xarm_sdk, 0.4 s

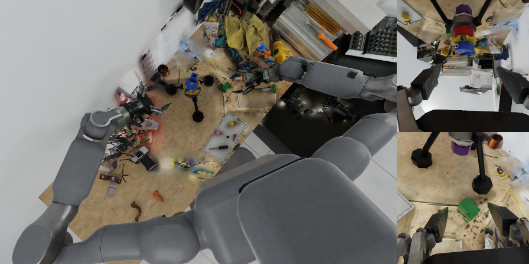R 434 -203 93, 29 64 -71, 96 -19 23, 67. L 459 121 265, 22 -80 -56, 97 24 5, 87. Camera 172 95 1094, 11 -5 -99, -39 -92 0
right.set_servo_cartesian([433.5, -203.5, 92.7, 162.5, -41.5, 90.7])
right.set_gripper_position(645)
left.set_servo_cartesian([458.9, 121.4, 265.0, 175.2, 55.9, 99.9])
left.set_gripper_position(841)

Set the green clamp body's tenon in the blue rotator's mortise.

right.set_servo_cartesian([416.6, -209.9, 83.0, 161.0, -51.8, 78.4])
right.set_gripper_position(647)
left.set_servo_cartesian([458.8, 121.4, 265.0, 175.2, 55.8, 99.8])
left.set_gripper_position(850)
